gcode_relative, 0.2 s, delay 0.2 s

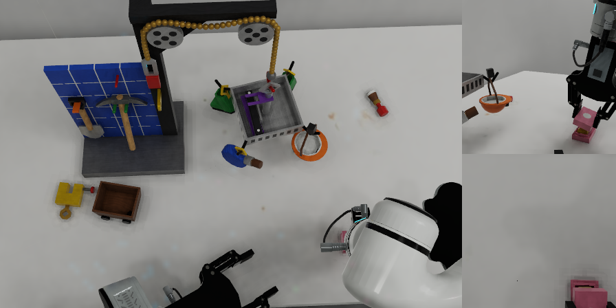R 275 -144 44, 24 -16 -96, -97 3 -24, 29. L 228 12 72, 46 -85 -26, -88 -48 1, 53. Camera 102 53 794, 39 -2 -92, -6 -100 0

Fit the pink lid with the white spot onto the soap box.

T1 G91 G1 X-1.5 Y-0.7 Z-7.6 A-1.2 B-0.1 C0.1 S18.3
T2 G91 G1 X0.0 Y0.0 Z0.0 A0.0 B0.0 C0.0 S52.8
